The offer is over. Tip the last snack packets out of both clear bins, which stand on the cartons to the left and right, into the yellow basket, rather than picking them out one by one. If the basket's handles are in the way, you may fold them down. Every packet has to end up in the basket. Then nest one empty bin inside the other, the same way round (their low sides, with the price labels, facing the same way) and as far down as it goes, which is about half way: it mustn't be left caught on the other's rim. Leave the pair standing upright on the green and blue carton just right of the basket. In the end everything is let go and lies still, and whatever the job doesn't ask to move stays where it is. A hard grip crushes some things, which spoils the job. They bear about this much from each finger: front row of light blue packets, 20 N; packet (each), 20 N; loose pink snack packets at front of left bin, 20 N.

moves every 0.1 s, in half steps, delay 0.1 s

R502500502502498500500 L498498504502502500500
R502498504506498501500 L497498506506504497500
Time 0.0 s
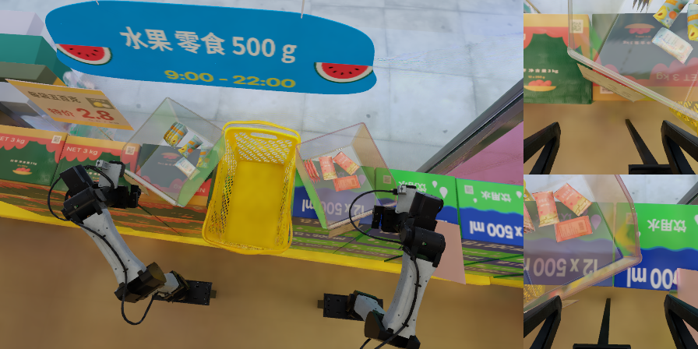C570 R594749311503586550600501492098 L389751330503588547599502490098

R508494515519490504500 L492492523519510492500
R513488525533484506500 L488484540535520486500
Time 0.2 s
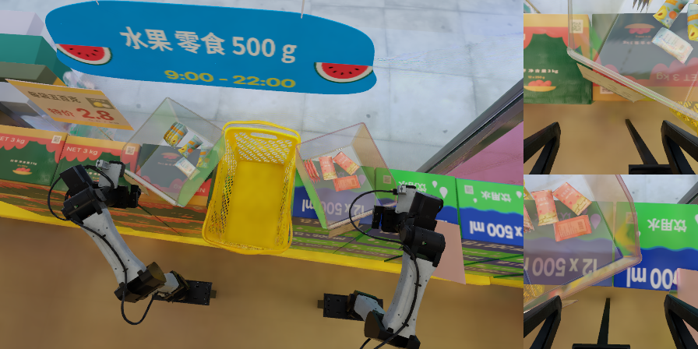C570 R596750313503584554600501492098 L388750332504586552599502489098

R513480531547472511500 L486482556548530477500
R508478533558462514500 L490480570559540469500
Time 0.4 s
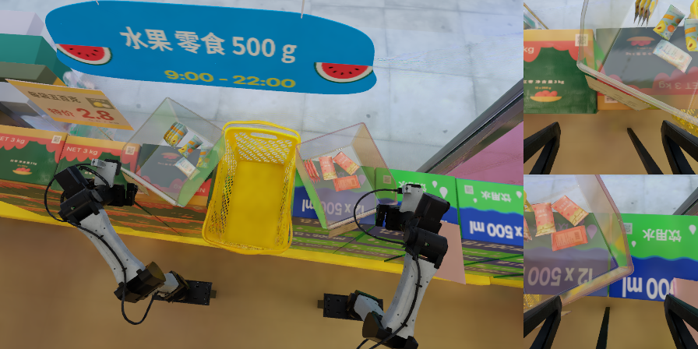C570 R599749315502579561600502494098 L385749335508581558599500486098

R502478538564454515500 L494478577566546464500
R492482539566450517500 L498474577572550462500
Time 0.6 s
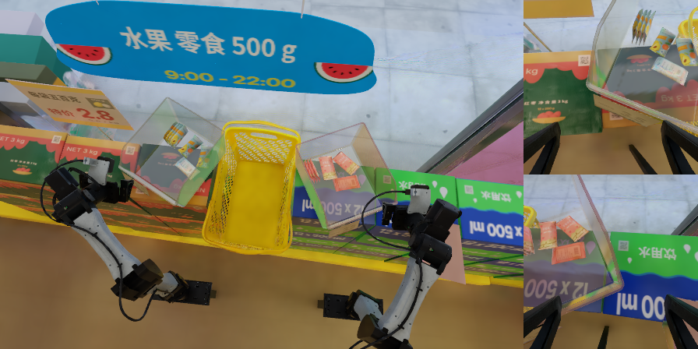C570 R604748320494564577600505504098 L381749344522566572597496475098

R486482538566448517490 L502472572574550462490
R483482532562448517490 L503470568574550462490
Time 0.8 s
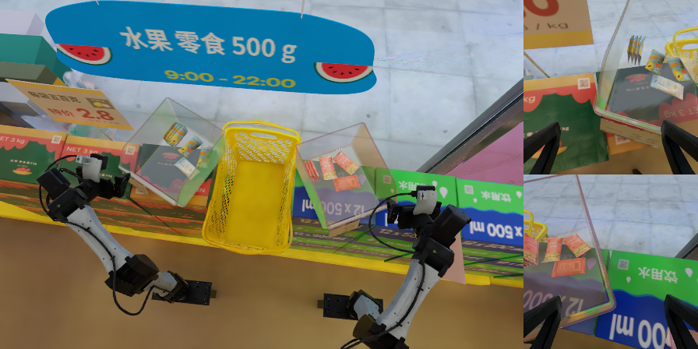C570 R606749324488553584599505511093 L380748349531555578594495466093

R478482521550456517485 L508470551563542467485
R475484513540462516490 L510472535551536468490
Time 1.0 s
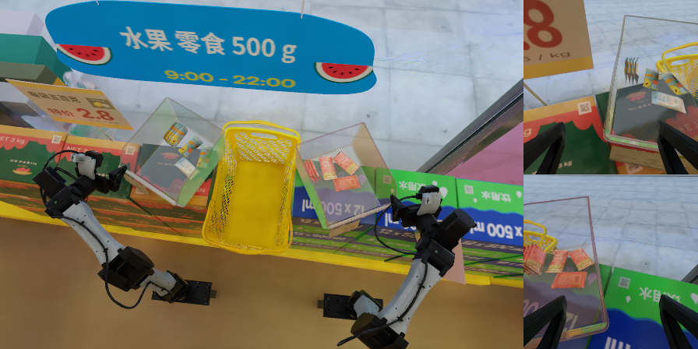C570 R607747327477536590597503524081 L379747357545535582588496454081

R477492507524472513486 L514474515536526476485
R480496500511480513490 L510480503522518479489
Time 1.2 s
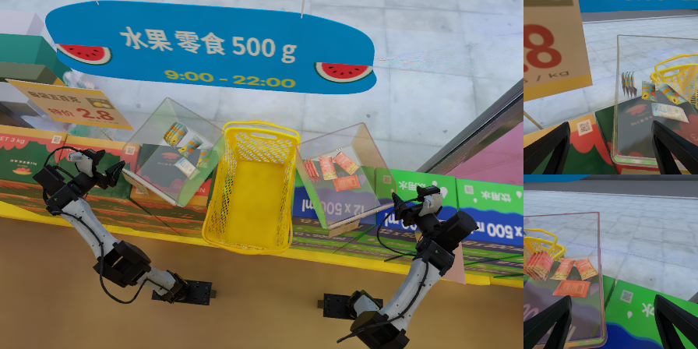C570 R606747328471531591595503530072 L379746358551526582585497448071

R486496500507488511495 L508486495512510485495
R490494499505492508500 L503490494507506489500
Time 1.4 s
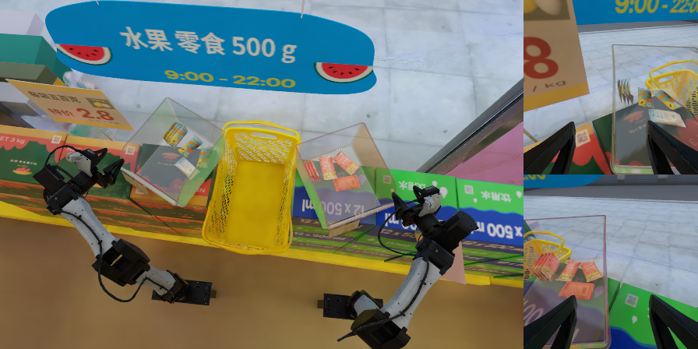C570 R605747328469529591595504532069 L380745359553523582584497446069

R494498497503494508500 L501494492503504490500
R494496497503496506500 L501494492503504492500
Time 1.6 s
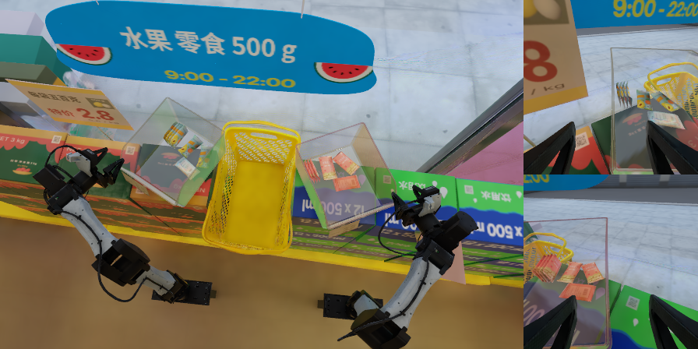C570 R605747328468528590595504532069 L380745358554522581584496446069

R496498498501496506500 L499494494503502494500
R496498498 L498496496
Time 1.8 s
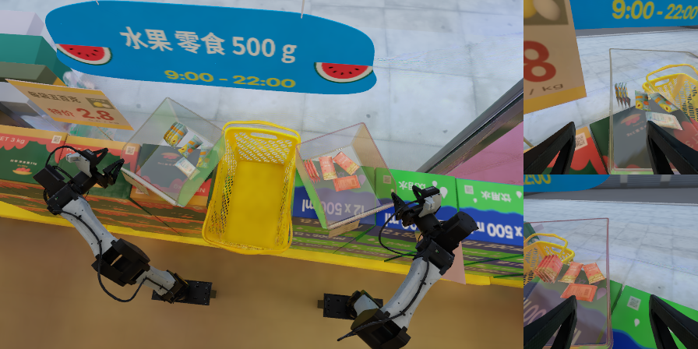C570 R604747328467527590594506533069 L380744358555521581583495445069

hold
hold
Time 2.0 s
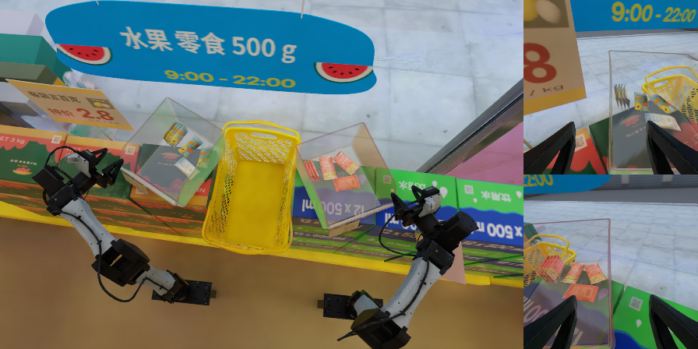C570 R604746328466527590594506534069 L380744358555520581583495445069

hold
hold
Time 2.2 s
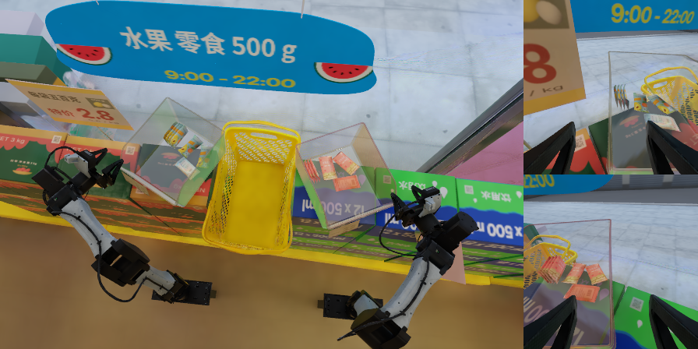C570 R604746327466527590594506534069 L380744358555520581583494445069

hold
hold
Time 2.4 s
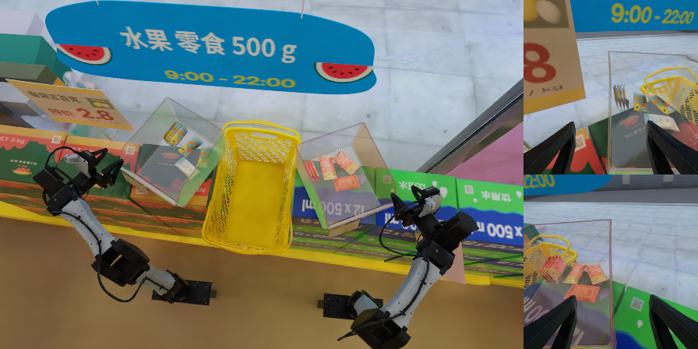C570 R604746328465527590594507534069 L380744358555520581583494445069

hold
R500500502502500500500 L500502502
R500500504 L502504504502500500500
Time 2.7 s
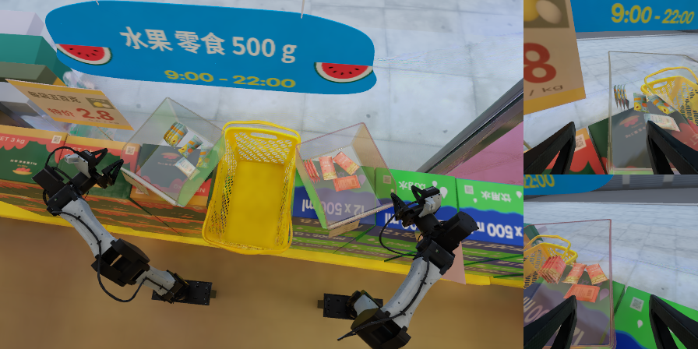C570 R604746328466527590594506534069 L380744358555520581583494445069

R497508508508502503500 L507508509504500496500
R493516513513502505500 L515510510505500493500
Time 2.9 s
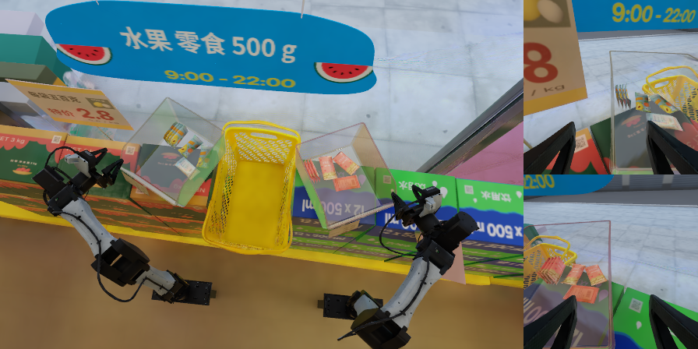C570 R605746329467524591594503534069 L379746359554518582584497445069

R484524516511502513500 L527506511505500487500
R478518517512500515500 L537496510504500485500
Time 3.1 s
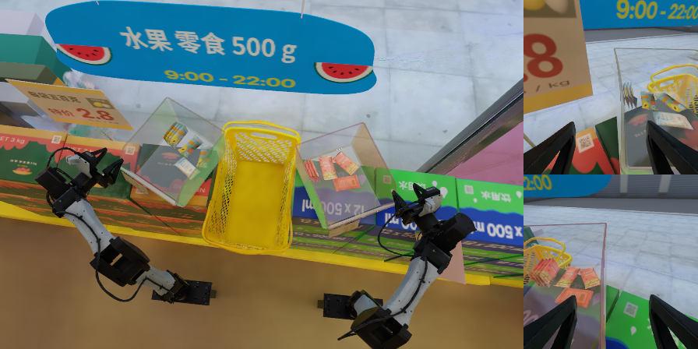C570 R606748330468519593594502533069 L377750361553516583584499446069

R472518519512500515500 L548490513504502483500
R474520521512502515500 L550494517502504480500
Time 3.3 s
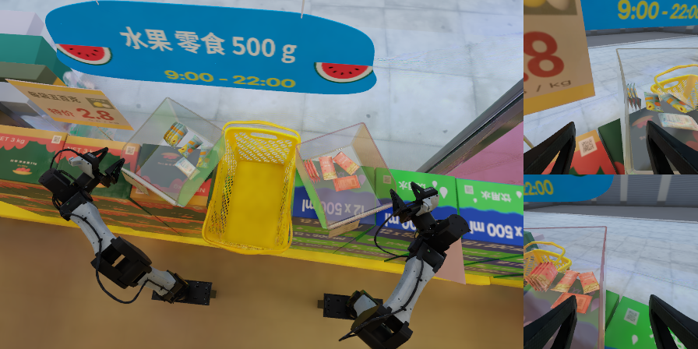C570 R604750333466512593594501534069 L380750363553510584584502446069

R477524525508502515500 L546502519498504478500
R483530530506504517500 L545506523496502478500
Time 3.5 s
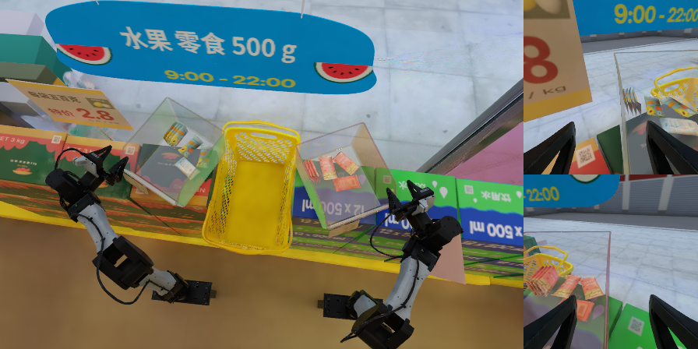C570 R601750334464506593593500536069 L382752364555507583584501445069

R491532531502506516500 L539506524496500482500
R493534529496508515500 L533510527494498485500
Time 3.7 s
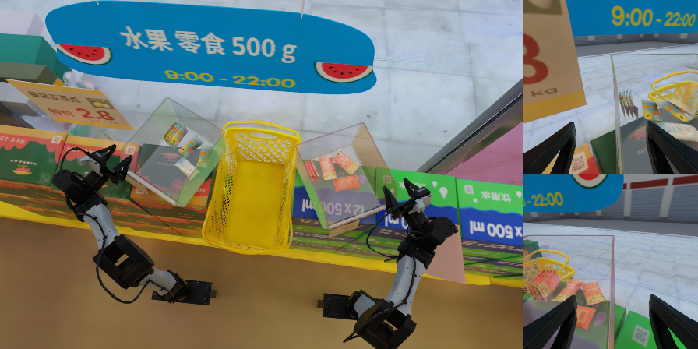C570 R600752336463504593593502537069 L385752365556505583583500444069

R498522520495508509495 L521508524493496489495
R500510514498508504495 L512508521493496493495
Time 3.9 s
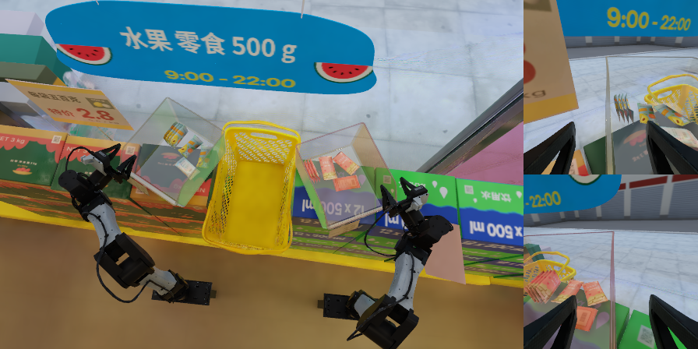C570 R600754338464504593593506536066 L387752366557504582582496443066

R503506510500506502460 L504506518496494496460
R501506508500506502460 L504504516498494498460
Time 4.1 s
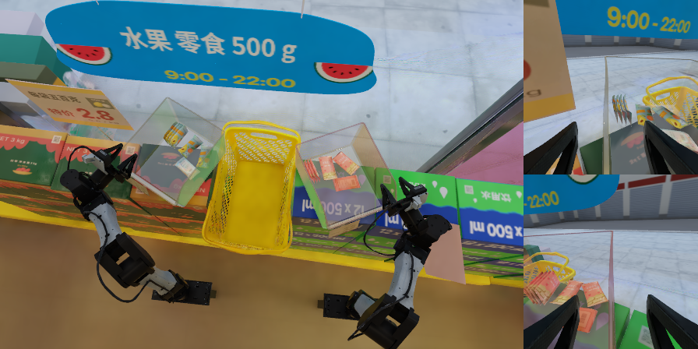C570 R600754338464504593593506536035 L387752366558504582582494442035

R501506508498506500460 L502506516500494500460
R501508506498506500474 L502508516498494500474
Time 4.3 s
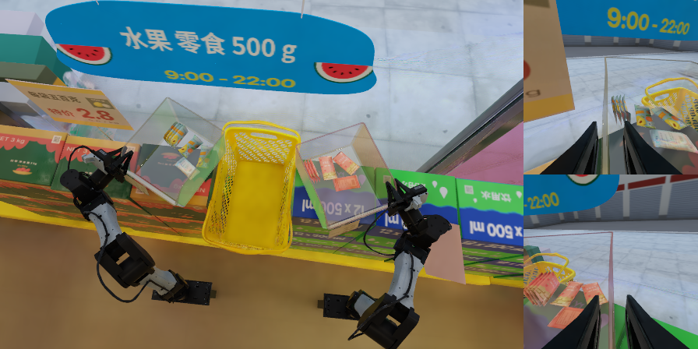C570 R599754338464503593593506536010 L387752366558503582582495443011

R503508508498506500490 L502510516496494498489
R503508506498506500500 L505510511
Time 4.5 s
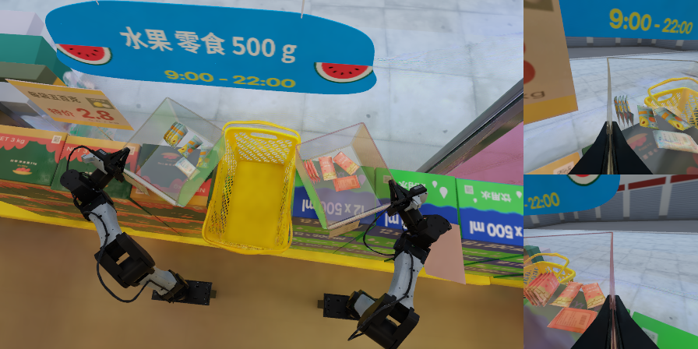C570 R599754338464503593593505536003 L387752367556503583583496444003

R503508506498506502500 L505508511
R503508506498506502500 L505508511
R503498506496506502498 L505496511
R503486506496506502498 L505484511
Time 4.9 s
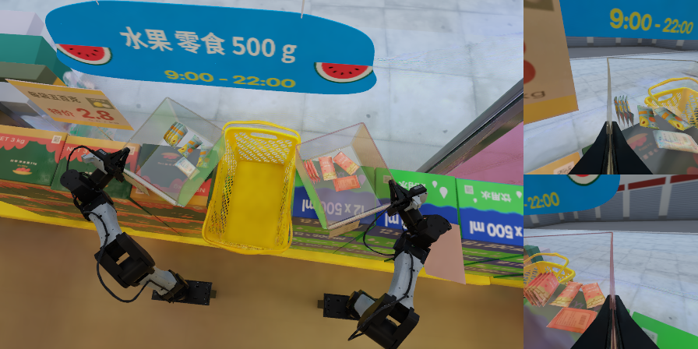C570 R599754338464504593593505535003 L387752367556504583583495444003

R503462506 L505462511
R505440506 L505442509
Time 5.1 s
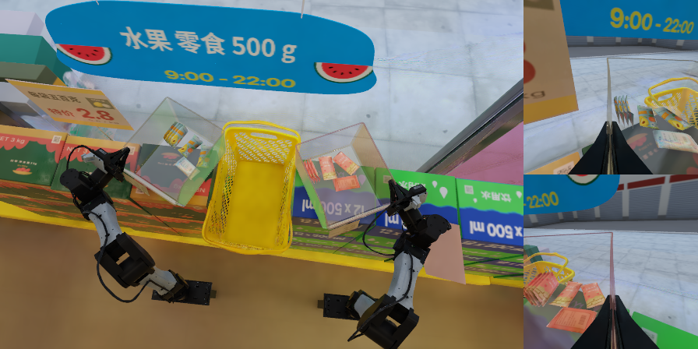C570 R599753339465506594594506534003 L387752368556505583583493445003

R504436504 L507436507
R504436500506502501498 L506434503
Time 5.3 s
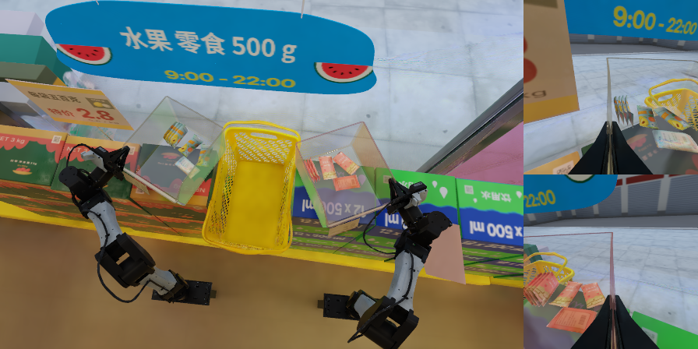C570 R599753339466508594594508534003 L387751368555506583583492445003

R504440496508502499498 L508436501508502501498
R504442496510500499498 L506436499508502503498
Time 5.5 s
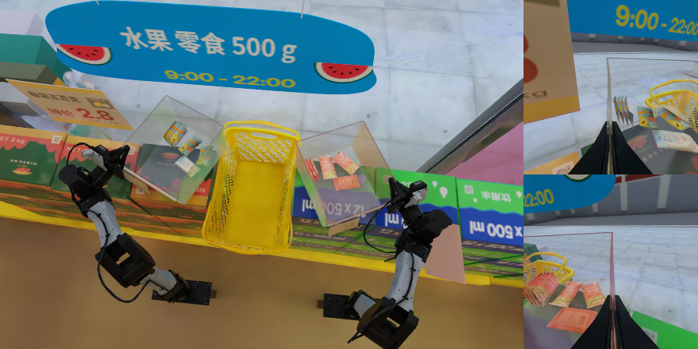C570 R599753339466509594594508534003 L387751369554507584584491446003

R501442494510500501498 L506438497508502503498
R501442494510500501498 L506438495508502503498
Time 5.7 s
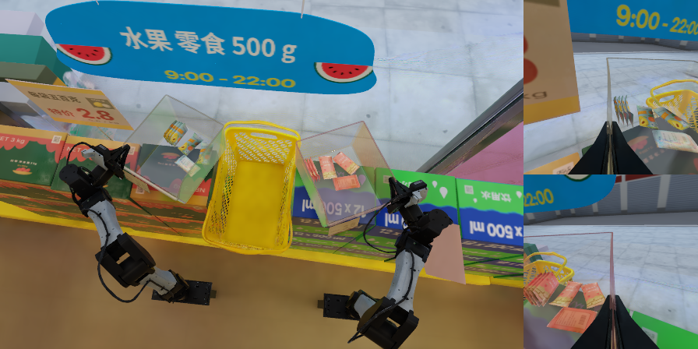C570 R599753339466509594594508534003 L387751369554507584584491446003

R501442494510500501498 L505438493510502501498
R501442494510500501498 L503438494510502501498
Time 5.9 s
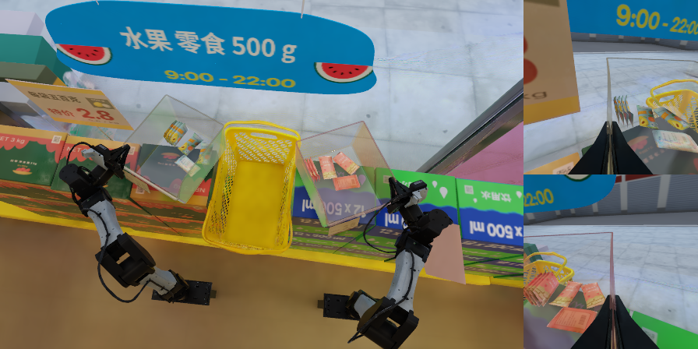C570 R599753340466509594594508533003 L387751370553507584584492447003

R499444494510500501498 L505440493508502501498
R499446494510500499498 L509450489506504499498
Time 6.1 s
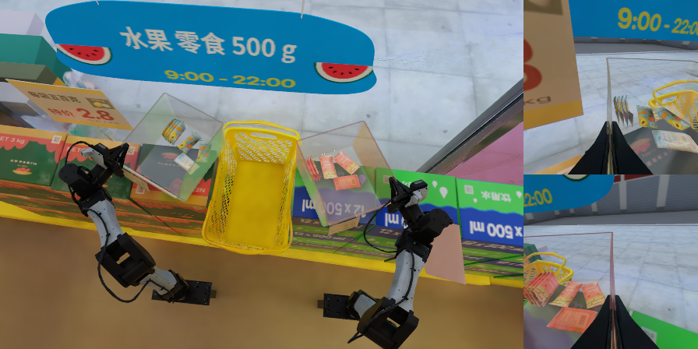C570 R600751340468509594594508532003 L386748370553506585585493448003

R495452494510498499498 L511460489504506500498
R493464493508496499498 L511470487504506500498
